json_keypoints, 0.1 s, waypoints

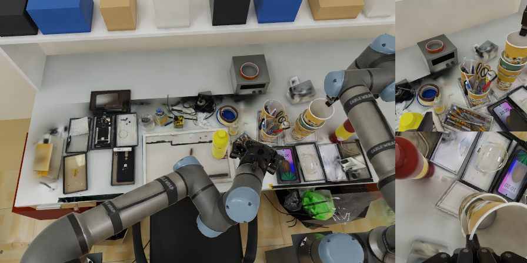R 526 -550 242, -5 16 -99, -44 88 17, 3. L 337 -215 337, 71 -35 -61, -47 -88 -4, 87. Camera 5 8 1220, 41 -4 -91, -9 -100 0
{"right": {"points": [532.9, -569.3, 360.1, 531.6, -559.9, 239.9, 521.2, -539.5, 243.9]}, "left": {"points": [251.7, -172.7, 410.6, 311.4, -262.2, 335.2, 362.1, -167.9, 339.4]}}

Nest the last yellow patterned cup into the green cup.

{"right": {"points": [534.1, -567.0, 333.2, 531.2, -556.3, 213.3, 522.2, -538.8, 216.7]}, "left": {"points": [251.6, -173.3, 411.7, 311.7, -262.3, 335.8, 361.8, -167.6, 340.2]}}
